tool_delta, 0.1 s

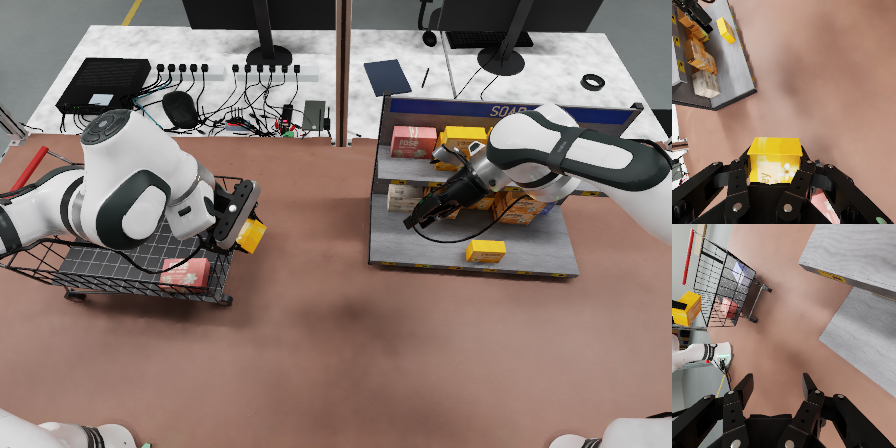R 182 731 466, -65 74 -17, 63 65 43, 68. L -175 672 399, 33 94 9, -42 23 -88, 58. Camera 1011, 0 84 54, 100 0 0

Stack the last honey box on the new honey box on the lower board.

R517464493512499517501 L529474514502503517460
